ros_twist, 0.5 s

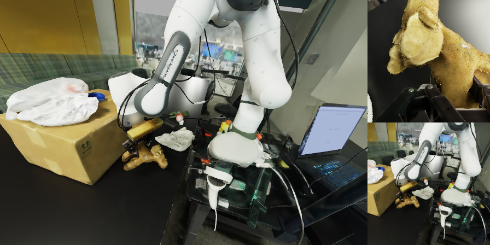R 433 220 146, -21 -4 -98, 42 90 -12, 46. Camera 199 564 576, 16 -84 -52, -95 -27 15

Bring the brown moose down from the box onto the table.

twist: {linear: {x: 0.005, y: 0.013, z: -0.099}, angular: {x: 0.00, y: 0.01, z: 0.03}}
gripper: {position: 0.005}
